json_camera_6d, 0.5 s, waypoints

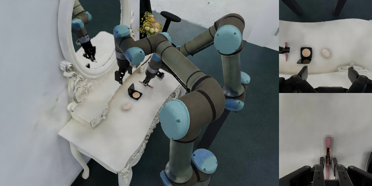R 48 -69 1533, -23 51 83, -52 66 -55, 20. L -78 -79 1194, 0 64 77, -52 66 -55, 87. Camera 1158, 1 -64 -77
{"right": {"position": [0.048, -0.069, 1.533], "rotation": [0.822, 0.558, -0.116, -0.522, 0.656, -0.545], "gripper": 0.020}, "left": {"position": [-0.078, -0.079, 1.194], "rotation": [0.853, 0.401, -0.333, -0.521, 0.656, -0.546], "gripper": 0.087}}

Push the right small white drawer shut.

{"right": {"position": [0.063, -0.096, 1.509], "rotation": [0.807, 0.586, -0.065, -0.522, 0.658, -0.543], "gripper": 0.039}, "left": {"position": [-0.078, -0.079, 1.193], "rotation": [0.853, 0.400, -0.334, -0.521, 0.655, -0.547], "gripper": 0.088}}
